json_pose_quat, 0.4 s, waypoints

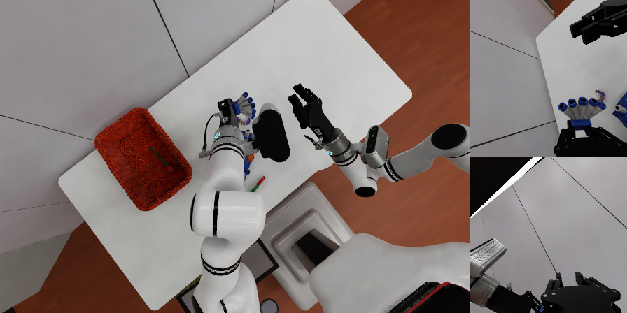R 442 -139 329, 88 17 45, 37 -84 -40, 29. L 520 -13 280, 51 -42 -75, -76 19 -62, 22. Camera 381 80 825, 8 -6 -100, -61 -79 0
{"right": {"position": [0.442, -0.139, 0.329], "rotation": [0.273, -0.518, 0.071, -0.807], "gripper": 0.029}, "left": {"position": [0.520, -0.013, 0.280], "rotation": [0.092, -0.541, 0.765, -0.338], "gripper": 0.022}}

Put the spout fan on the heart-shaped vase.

{"right": {"gripper": 0.028}, "left": {"position": [0.512, -0.059, 0.302], "rotation": [0.043, -0.609, 0.711, -0.348], "gripper": 0.000}}
